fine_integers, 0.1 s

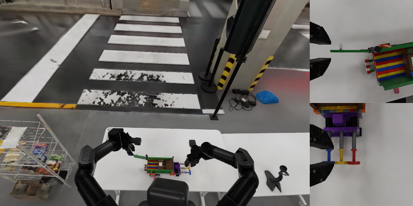R 417 -254 132, 4 1 -100, -4 -100 -1, 25. L 513 210 167, -4 -25 -97, -98 21 -1, 27. Camera -95 78 1398, 69 -4 -72, -2 -100 3
41740,-25398,13153,-31335,630,-629,2548,51268,20989,16707,18455,-22853,2495,2734

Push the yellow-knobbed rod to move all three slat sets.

41955,-26201,11548,-31425,609,-297,2413,51262,20996,16692,18431,-22869,2510,2780
